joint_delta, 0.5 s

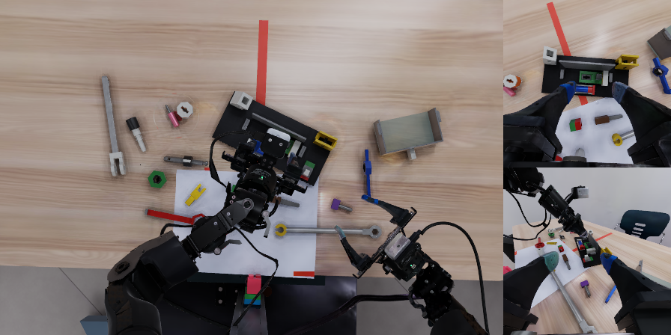R joints -3 50 -49 55 19 22 70, 220 -168 130, 63 77 -3, 77 -63 -1, 69. L joints -26 -12 59 80 -34 31 41, 336 -22 93, 60 -25 -76, -35 -94 3, 60. Camera 222 20 1209, 7 0 -100, 4 -100 0

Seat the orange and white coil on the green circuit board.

R500500500500500500500501 L579439364526527504450502
